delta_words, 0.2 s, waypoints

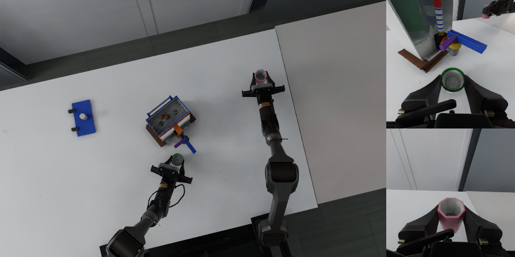R 262 1400 421, -8 27 96, 99 -10 11, 46. L -71 1453 86, 27 52 81, 95 -2 -30, 49. Camera 1499, 0 99 15, 100 0 0

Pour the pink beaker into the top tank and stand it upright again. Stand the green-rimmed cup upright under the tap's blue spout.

R right 11 down 20 away 3 tipaway 1 cw 3 tipleft 5 close 10 L right 11 down 17 away 17 tipaway 1 cw 2 close 6
